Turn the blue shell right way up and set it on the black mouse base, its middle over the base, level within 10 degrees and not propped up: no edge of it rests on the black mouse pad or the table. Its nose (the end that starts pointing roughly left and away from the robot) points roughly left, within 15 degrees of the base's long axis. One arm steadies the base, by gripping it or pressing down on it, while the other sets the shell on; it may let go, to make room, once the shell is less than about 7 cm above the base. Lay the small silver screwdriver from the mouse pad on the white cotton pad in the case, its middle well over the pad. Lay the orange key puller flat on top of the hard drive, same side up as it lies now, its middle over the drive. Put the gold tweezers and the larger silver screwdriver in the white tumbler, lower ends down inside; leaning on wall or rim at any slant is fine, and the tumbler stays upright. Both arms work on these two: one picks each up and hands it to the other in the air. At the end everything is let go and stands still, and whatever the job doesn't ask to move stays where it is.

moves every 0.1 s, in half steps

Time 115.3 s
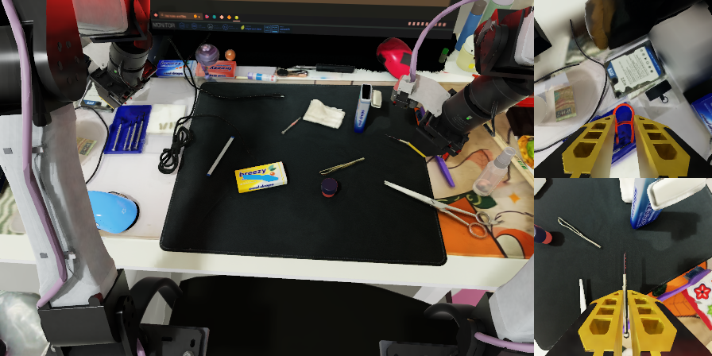C555 R558624355465591523555501583005 L421625389451583527550501586022

R499504498 L500508496
R499504498 L502508495
R499504498 L500506496
R500504496 L501506497
R501504497
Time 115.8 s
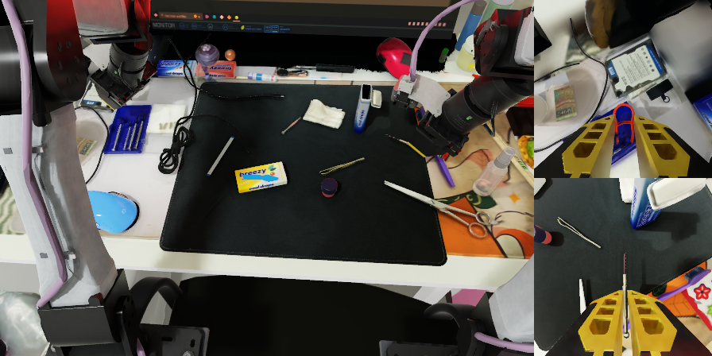C555 R558624355465591523555501583005 L421625389451583527550501586022

R499504498
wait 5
R474488494500490504496 L495502498499510498500
R444478487502480510496 L488502497499520498500
R421468481504472514496 L486500497499530498500
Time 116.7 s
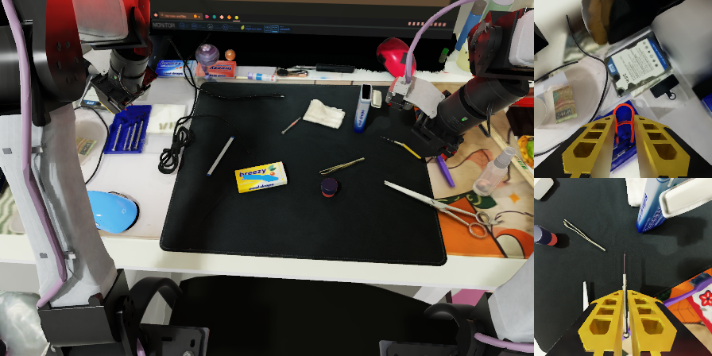C555 R556624354463590521553502585005 L420628388452584527553504584022

R409458475505468517496 L480486504504534498500
R408452473505470517496 L480468515510538498500
R412444472508470518496 L485462521512540497500
R410444477508470518496 L487466521512542497500
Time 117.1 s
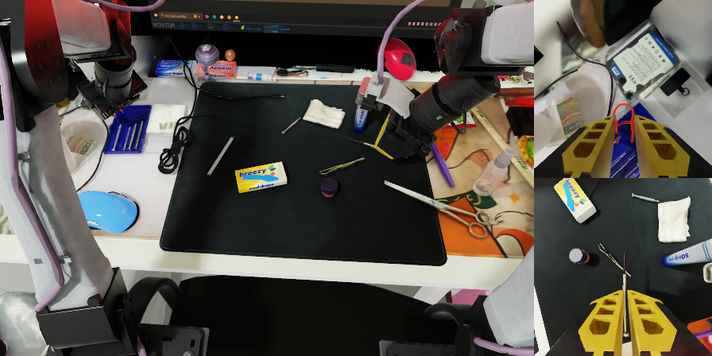C555 R542621352453587515538504592005 L416629385457585531565506575022

R409444480506470519496 L487470521512542497500
R411444485506470519496 L488472518509542496500
R412438496508472518496 L487470525512542497500
R410438503510472519496 L485468532512544497500
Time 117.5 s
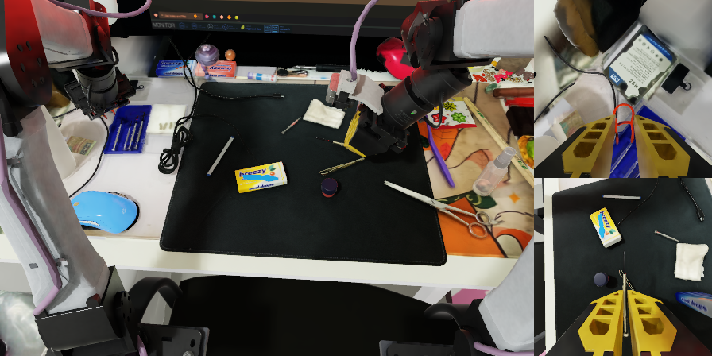C555 R527615349443582508521505598005 L413629386465586538579505561022

R411444505508472518496 L486468534512544497500
R410452508505474517496 L479470552512544497500
R411460511501474517496 L474470572512544497500
R411462511501474517496 L471470590512542497500
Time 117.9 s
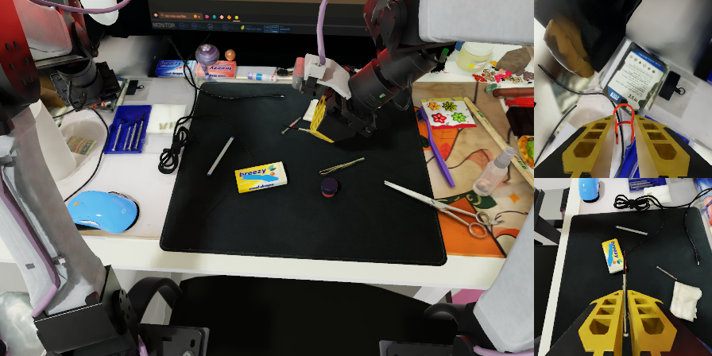C555 R513609351436577503507502600005 L407627392473585546589503546022

R412460513501474517496 L482492575507534497500
R412458513501474517496 L493512546502528495500
R417460513501476517496 L503520527500520494500
R440468508501482513496 L503514523502514495500
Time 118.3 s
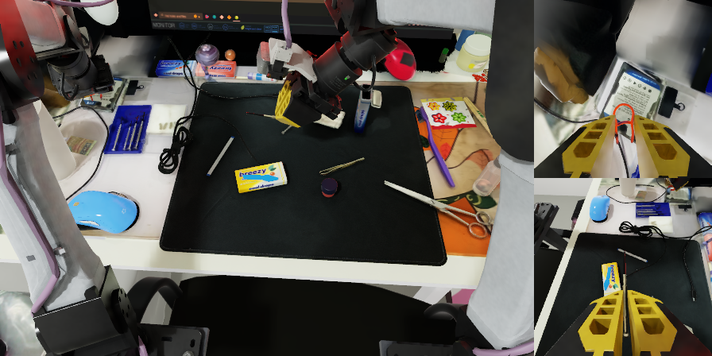C555 R499605355430572496494500600005 L405629398478585548593503536022

R451474501498484510496 L499506524505510496500
R457474501499486509496 L499500522507506495500
R456474503499486509496 L497500523507504497500
R459476500499488507496 L497500523507504497500
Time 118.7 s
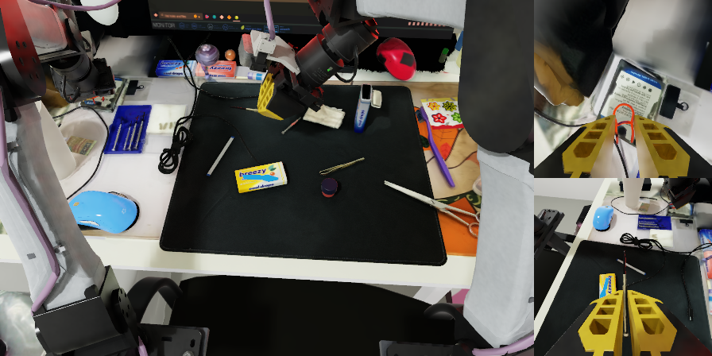C555 R494603357428569492488499599005 L405630398480585548594503534022

R467478499499490507496 L497500523507504497500
R473482498498492505496 L496496526509504496500
R477482497498492505496 L496494526510502498500
R476484499498492505496 L496494526510502498500
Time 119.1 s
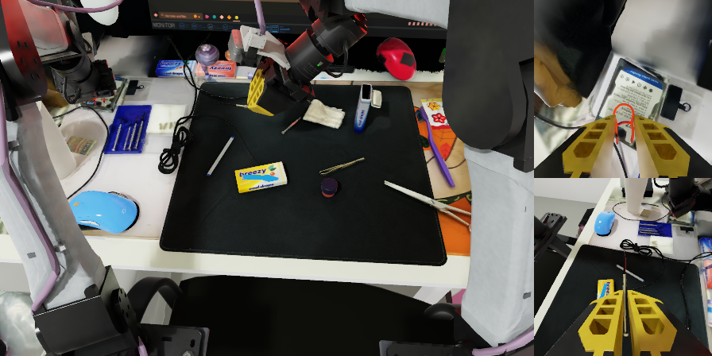C555 R490601358427568489484499599005 L405631399480586548594503533022

R475482497498492505496 L497496523509502496500
R475484497498492505496 L497498523507502497500
R481484495500494504496 L498498520507502497500
R487486495 L498498520507502497500
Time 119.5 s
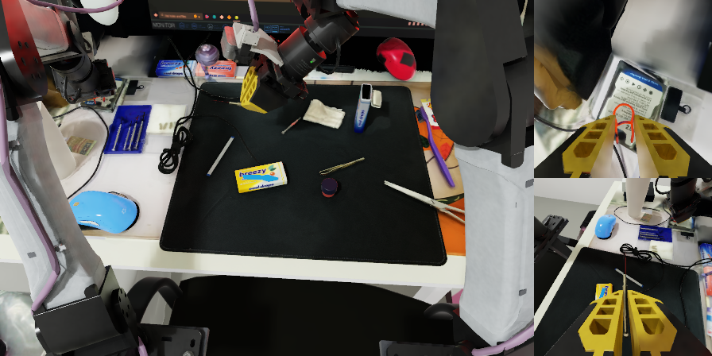C555 R487601358426566487482498598005 L405631399480585548594503533022

R493488494 L497498519507502497500
R493488494 L497498519507502497500
R493488494 L499498518507502497500
R493488494 L498498516506502498500
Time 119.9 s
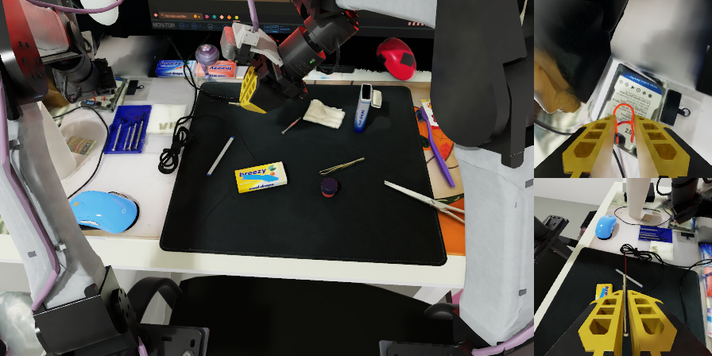C555 R487601358426566487481499598005 L405632401480585550594502533022

R494488496 L499498509
R495490498 L500498506
R497492499
hold
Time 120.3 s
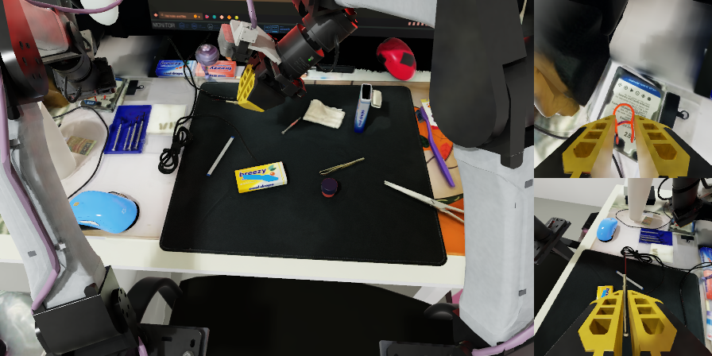C555 R486599358426566486480499598005 L405632401481584551594501533022

hold
hold
hold
L498498501500500500514
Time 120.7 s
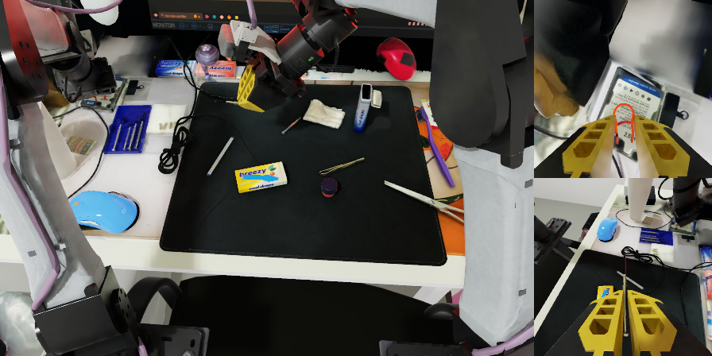C555 R486599357426566486480499598005 L405632402481584551595501533025

L498498501500500500514
L509468481499502498508
L520440461498502494500
L542442441496508486500
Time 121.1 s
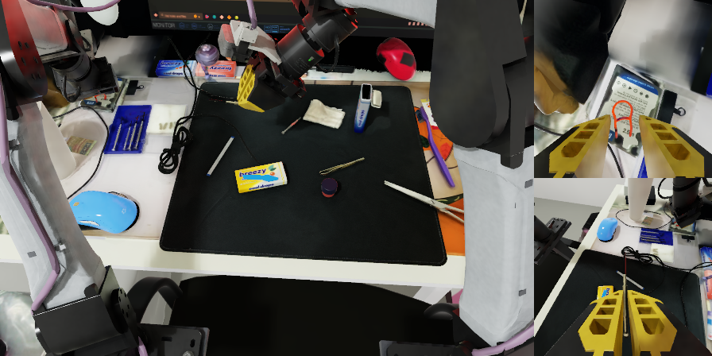C555 R486599357426566486480499598005 L406630400483585550595500532035

L558448428496510480500
L566466424494514476500
L573490421490514472500
L577498420489516470500
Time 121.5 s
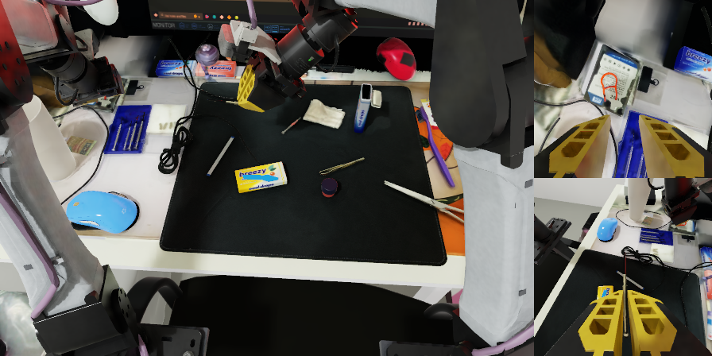C555 R486599357426566486480499598005 L415626390495587549596490527035

L579496419489516470500
L582486422493518468500
L584478426494520466500
L578478432495518467500
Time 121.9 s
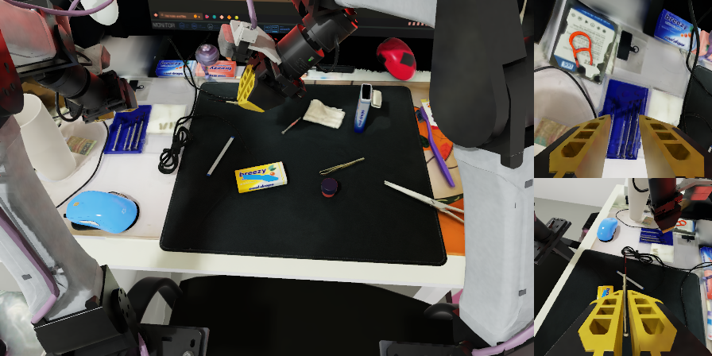C555 R486599357426566486480499598005 L425626380512589545595477520035

L580472432494520466500
L583468428495520463500
L572470435495518467500
L577458435495520463500
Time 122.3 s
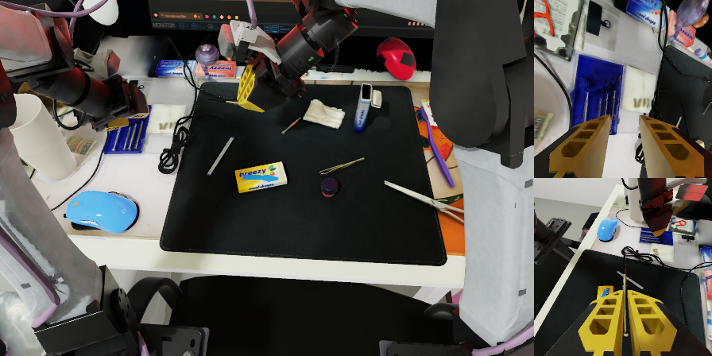C555 R486599357426566486480499598005 L434624374527587542592464514035

L580448433496524458500
L586434431497526451500
L589424428498528449500
L590418430497528447500
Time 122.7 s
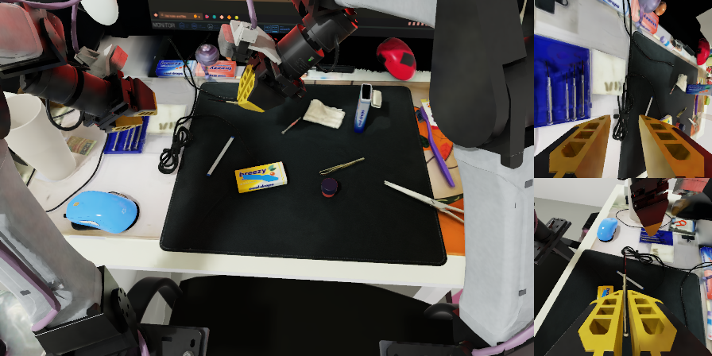C555 R486599357426566486480499598005 L445616367550579537584445504035

L589410432498528444500
L586404437500528444500
L585396440502526443500
L585394440502526443500
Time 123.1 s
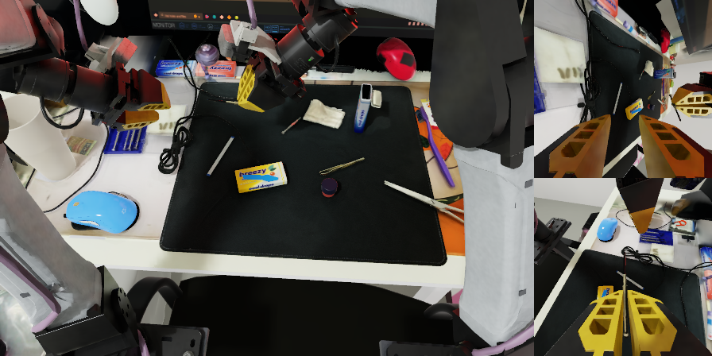C555 R486599357426566486480499598005 L455606360571564529568427494035

L586394437502526443500
L584412447501522452500
L584430456501518461500
L576456470499512472500
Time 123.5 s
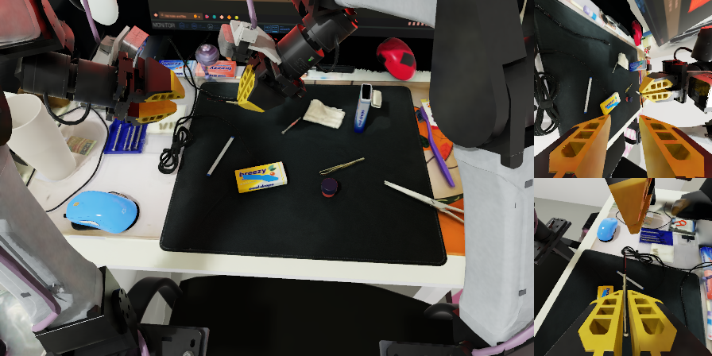C555 R486599357426566486480499598005 L466598356584549522553416487035

L565472479499506481500
L551486483496500486500
L536486487497498488500
L530486489498498490500
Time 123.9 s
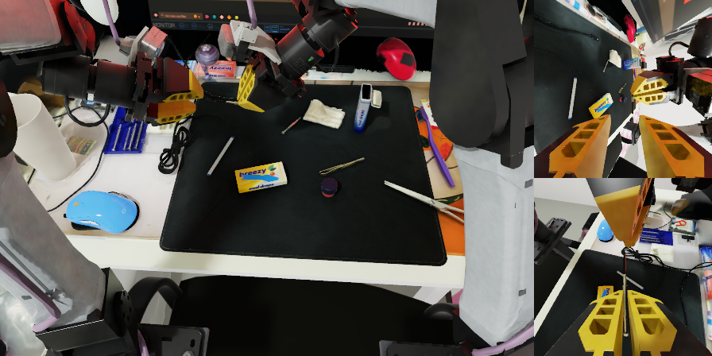C555 R486599357426566486480499598005 L472598356586547520550414487035

L528486488498498490500
L531488485497500493500
L531490485497500493500
L529490486497500493500
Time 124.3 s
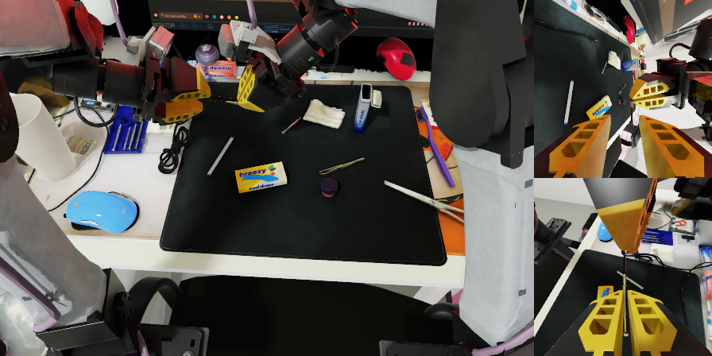C555 R486599357426566486480499598005 L475598357586546521549414487035

L529492486497500493500
L522488484497500493500
L519486483499500492500
L514484481500500494500
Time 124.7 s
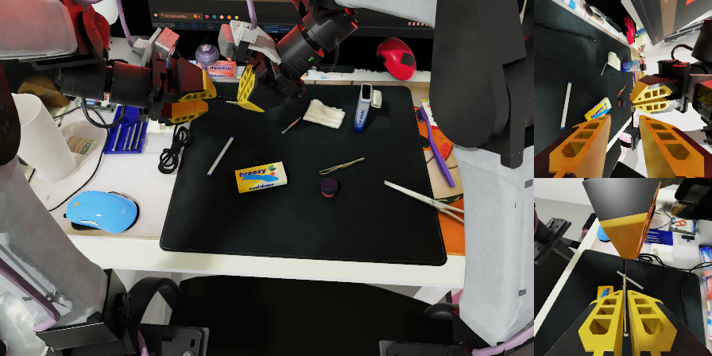C555 R486599357426566486480499598005 L476599357586546521549414487035

L513484479497502493500
L513482479497502493500
L514484477497502493500
L513486479498502494500
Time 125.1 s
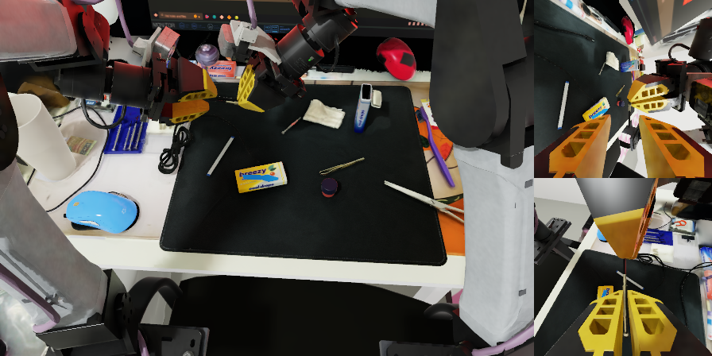C555 R486599357426566486480499598005 L477598356587545521548413486035

L508490484496502495500
L503496492
L500502496
hold
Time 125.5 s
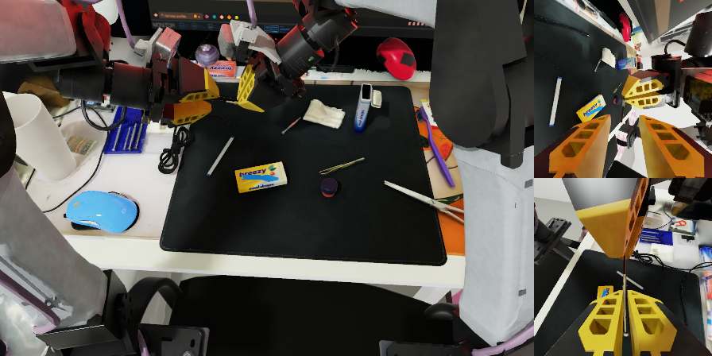C555 R486599357426566486480499598005 L478597355588543520546412488035

hold
hold
hold
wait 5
L501504508500500500491
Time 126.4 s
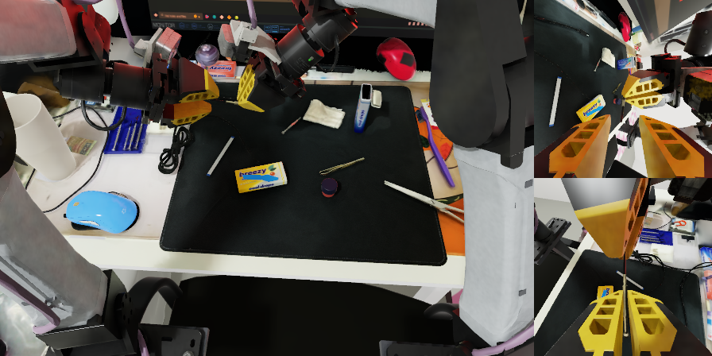C555 R486599357426566486480499598005 L478597354588543520546412488033

L503508512500500500491
L503506512500500500482
L502502510503500501483
L501498508503500501486
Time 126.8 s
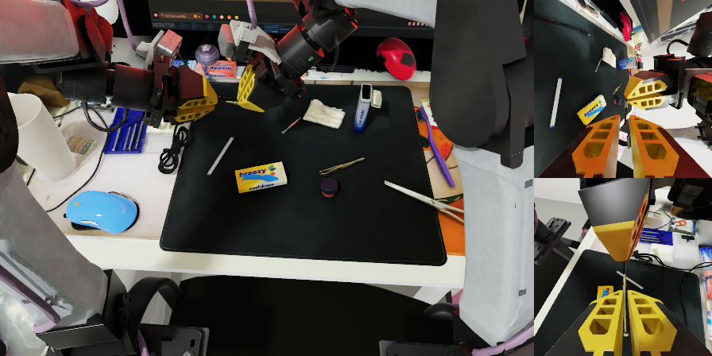C555 R486599357426566486480499598005 L478598355588543519545412488010

L501498508503498501490
L499500509502498504493
L499500509502498504495
L499500507501498502495
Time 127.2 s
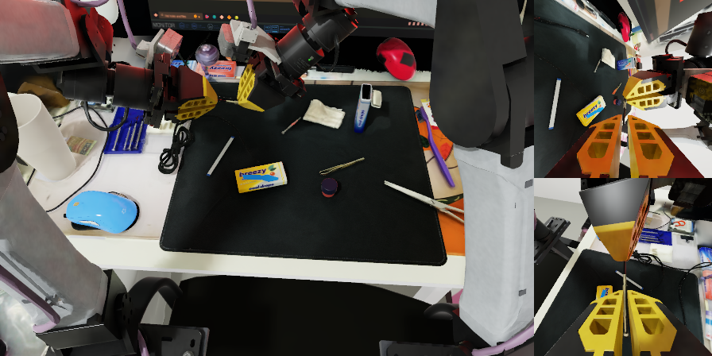C555 R486599358426566487480498598004 L478598355588542520545412487007

L500500506501498502495
L500500504
R498500496 L500502504
R498500494 L497502503
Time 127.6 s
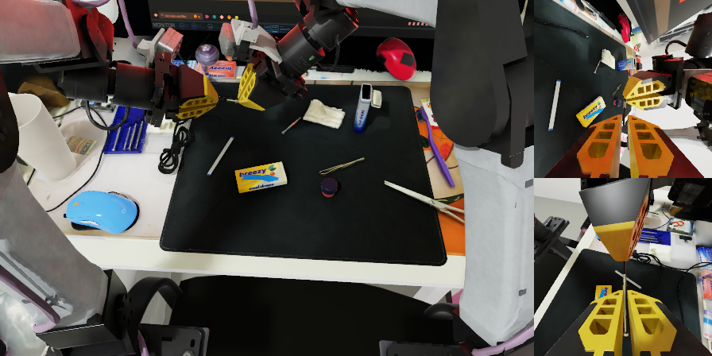C555 R486599358426566487481497598004 L479598356588542520545412487007

R498500494
R498500494
R498500494
R498500496497500499524
R498500496497500499524
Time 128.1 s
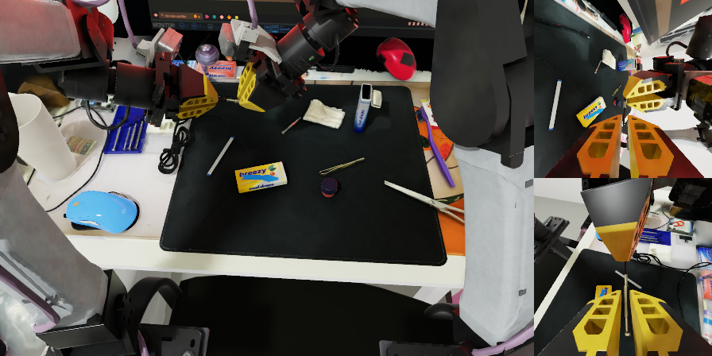C555 R486600357426566486480498598019 L478598356588543521546412488007

R498500496497500499517
R502498506 L502498495
R504498509 L502496495
R504498509 L502496495
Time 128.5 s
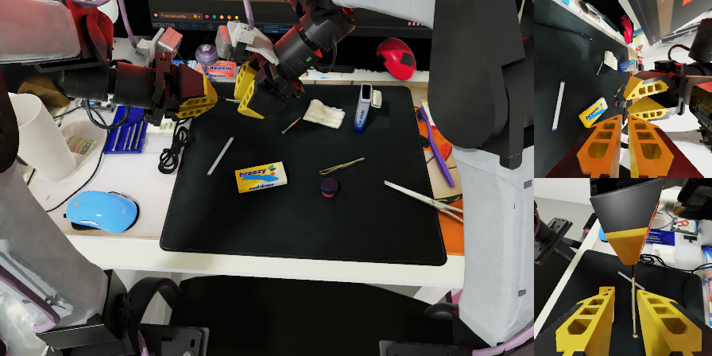C555 R485599357426566485480499598027 L478598357587544521547412488007

R530494509501500497500 L476482489501502502495
R555490507501500493500 L451468482500500506495
R568486506502498490500 L436458482502500510495
R577512498505496481500 L437458479503496518495
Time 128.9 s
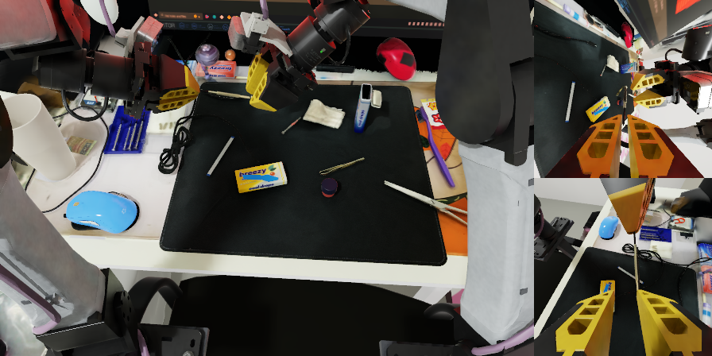C555 R492597358427567486481500598027 L470593357585546524550415486007

R579536486508492473500 L449462472501498523495
R582558478509490464500 L454460467502496530495
R565550479506492469500 L468466475503498523495
R566552481508492468500 L465464478504496524495
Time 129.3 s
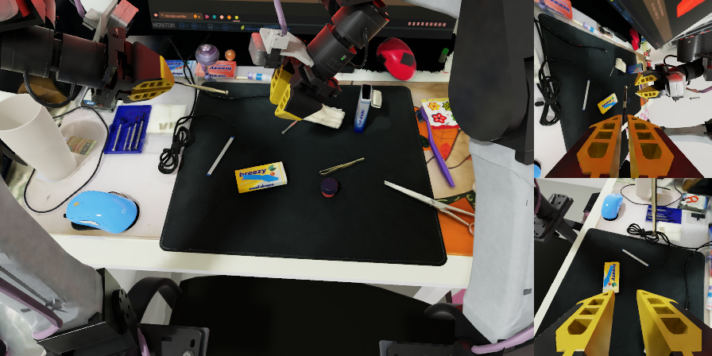C555 R500603356435575485478500598027 L463588355578556528561422485007

R575556483511492465500 L461466480503494527495
R587564481512492460500 L450460480504492531495
R570548490513492469500 L463466483504494524495
R569550495513492469500 L462464481504494524495
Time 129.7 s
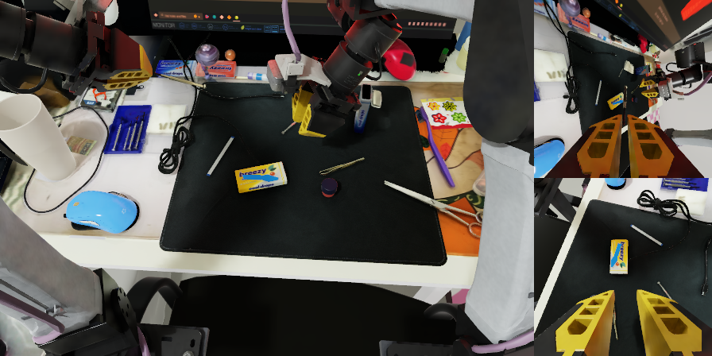C555 R510610353447583485476502597027 L457582354569564533571431485007

R573554493514490466500 L459466480503494527495
R586564488514490461500 L448458481504492531495
R569548493513492469500 L463466483506494524495
R572548496513492469500 L462468481504494524495
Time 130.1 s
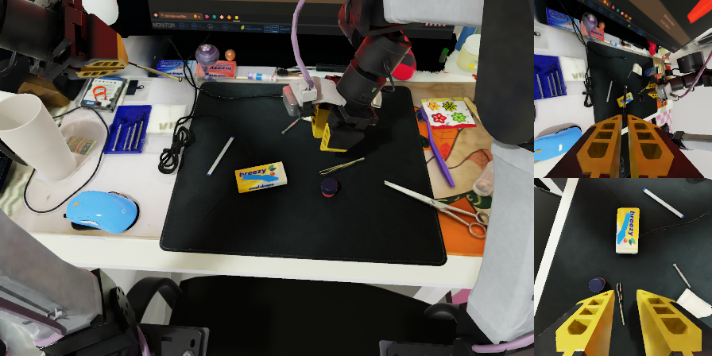C555 R518617351459590486473502596027 L450577353559571537580441486007

R575550497514490466500 L458472478501492528495
R589562489513490460500 L447464481503490533495
R571548494512492467500 L461470484504492524495
R548528499510494476500 L449470482502492530495
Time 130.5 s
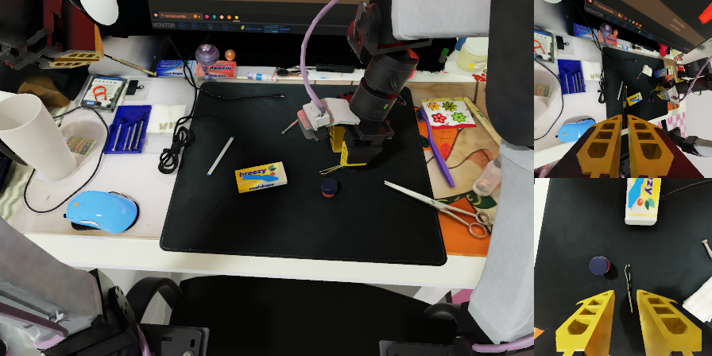C555 R527624349471595488471503596027 L443573351548577542587452488007

R529510507509494485500 L433472480498488538495
R521506504507496491500 L442478485498490531495
R520506500505496491500 L433484485495490535495
R520506500505496491500 L426492484490488539495
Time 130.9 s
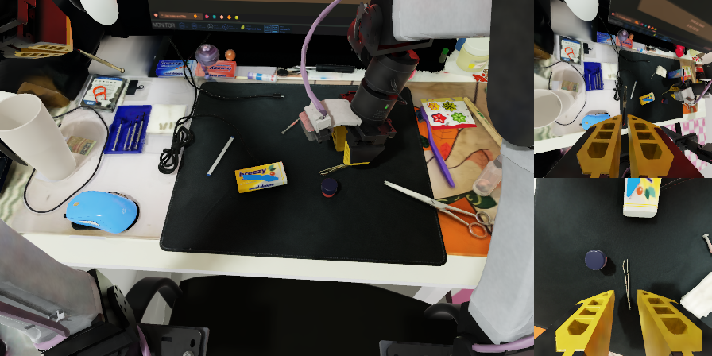C555 R528625350474596490470501595027 L434568350532584544594467493007

R516504497503496492500 L436494488492490532495
R512504497 L426506490486488534495
R506504498 L417516489480486535495
R502504499 L428516494482486529495
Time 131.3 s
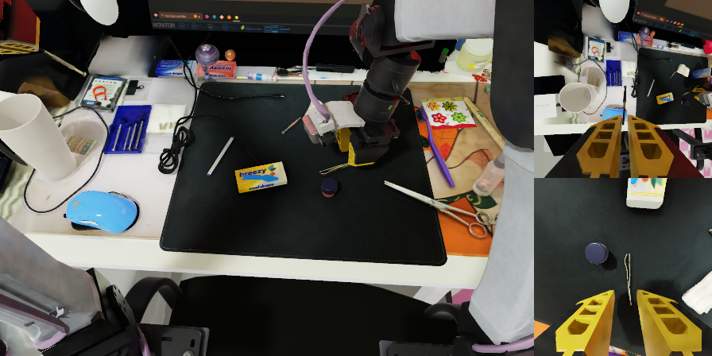C555 R530625350477597491469501595027 L424568349515589542599483500007

R499502498 L423516493483486531495
L427516492483486531495
L423514493485486530495
L442512496489488524495
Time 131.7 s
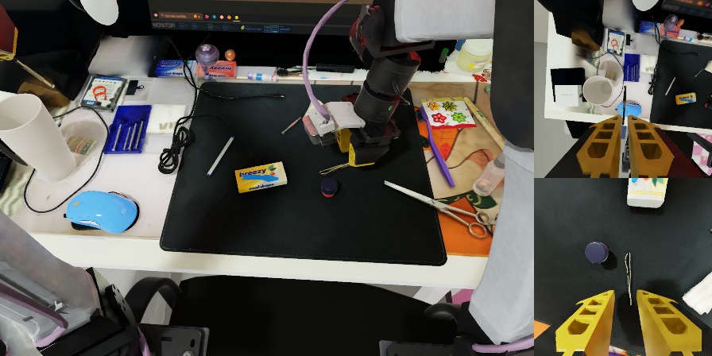C555 R530625350477597491469501595027 L414570348501594535600496506007

L447508498491490521495
L451506501493492520495
L451506503493492520495
L454506504494492518495
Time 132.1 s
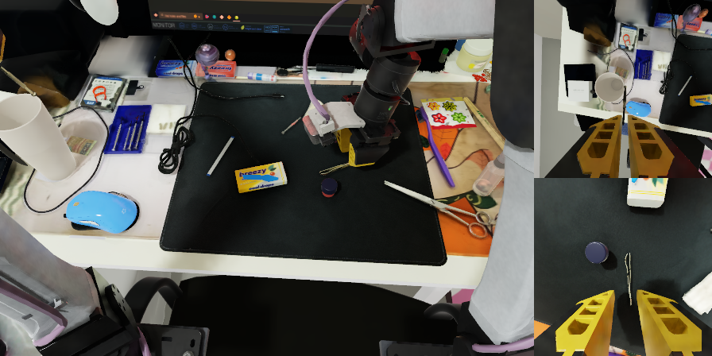C555 R530625350477597491469501595027 L409571347493595531599505510007

L458504504495492515495
L460502504495494515495
L463500505495494515495
L463502505497494514495
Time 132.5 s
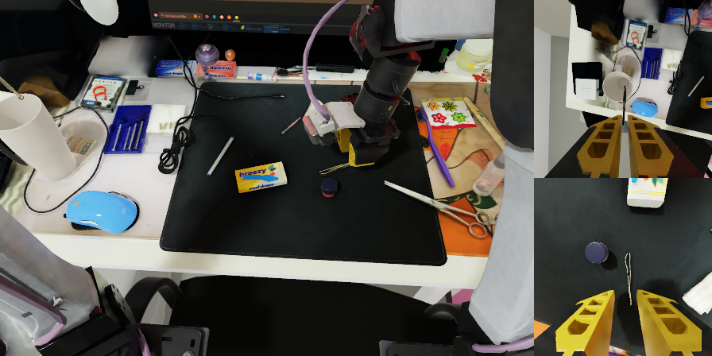C555 R530625350477597491469501595027 L406572347487595529599510511007

L467502505497494512495
L474500505498496510495
L478502505499496507495
L483500505500498506495
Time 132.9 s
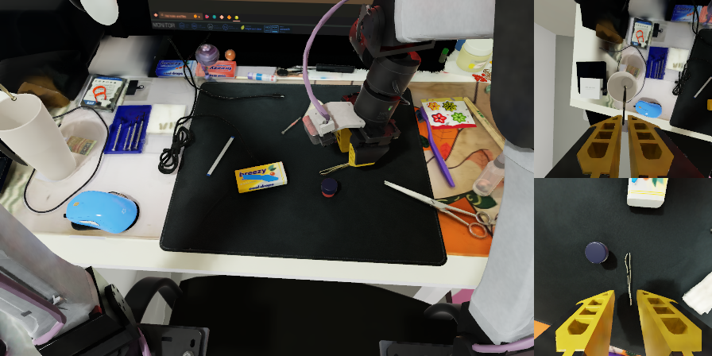C555 R530625350477597491469501595027 L404572347484595528598513512007

L484500504
L486500504
L488500503
L492500501
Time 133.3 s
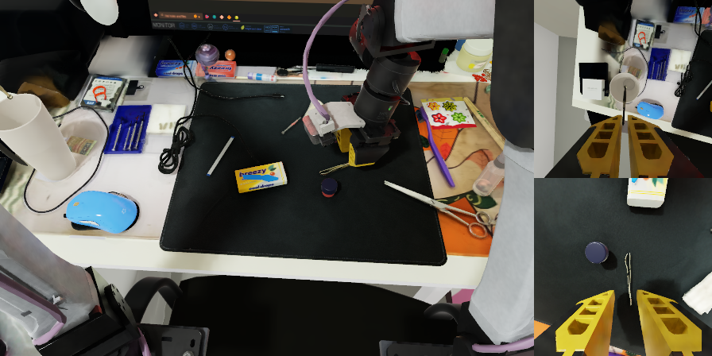C555 R530625350477597491469501595027 L402572348483594528598514513007

L494502502
hold
hold
hold
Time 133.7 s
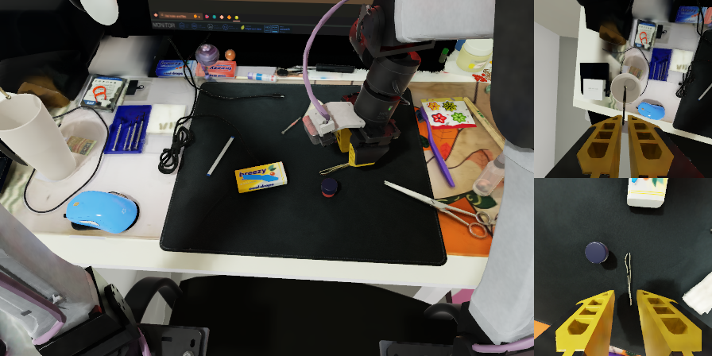C555 R530625350477597491469501595027 L402572348482594528598515513007

hold
R500512504 L495528504497498497495
R501524508498498501500 L491558510496498495495
R501524508 L492556508496498495495
R501536508 L492572508493498494495
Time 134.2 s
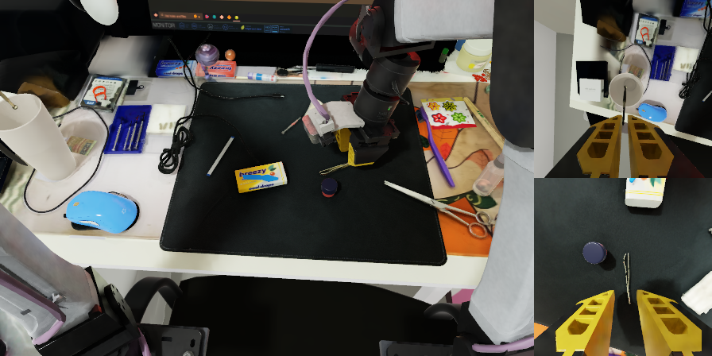C555 R530626350477597492469500595027 L401578349483595526598514513007

R501546508 L488574514496498495495
R502556506 L487586516493498494495
R503558503 L487590516491498493495
R503546503 L490564513493498494495
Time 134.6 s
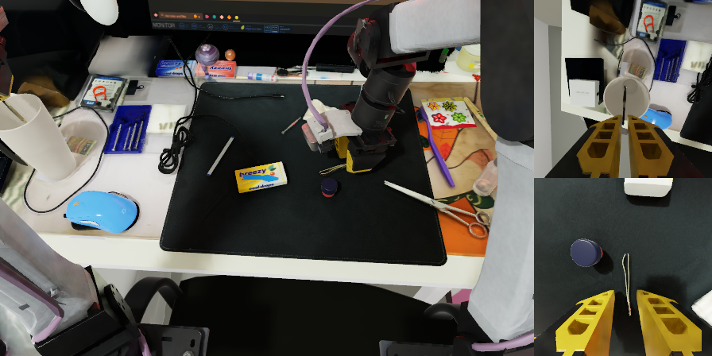C555 R530631350477597491469501595027 L399590351486597522598512513007

R502532506 L494554511493498494495
R500522506 L495548509493498494495
R502520504 L498552505491498493495
R503520501 L502544499491498493495
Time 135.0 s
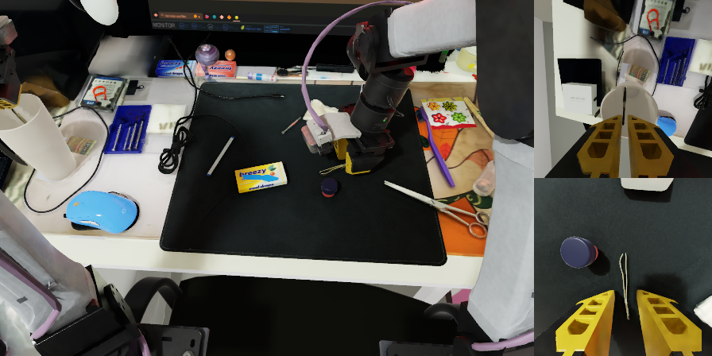C555 R530633351477597491468501595027 L397596353487597519599510513007

R502518499 L503540497491498493495
R502510499 L503534497491498495495
R502510499 L504534498491498493495
R502510499 L504534498491498495495
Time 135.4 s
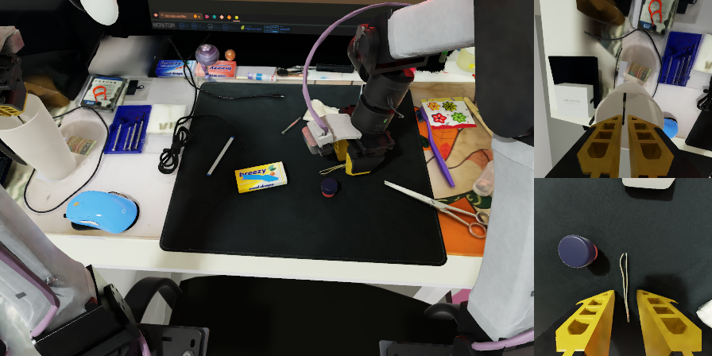C555 R530633351476597491468501595027 L397600354489598516599509513007

R502510499 L504530498493498494495
R502510499 L504526498493500494495
R502510499 L504526498493500494495
R502510499 L504522498494498496495
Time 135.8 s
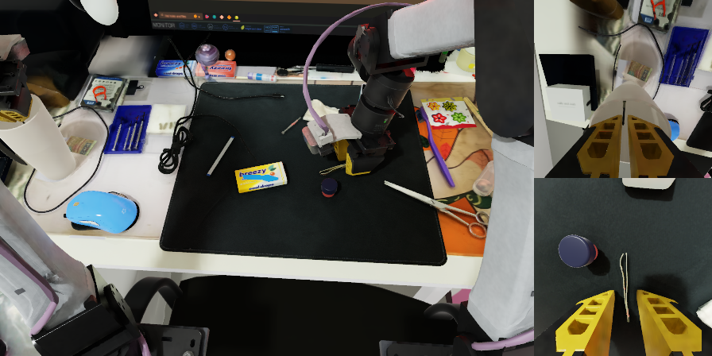C555 R530633351476597491468501595027 L396604354491599513599507513007

R502510499 L503512497
R502510499 L505506496
R502510499 L505504496
R502510499 L505504496
R502510499 L505504496
R502510499 L505504496
R502510499 L505504496
R502510499 L505504496
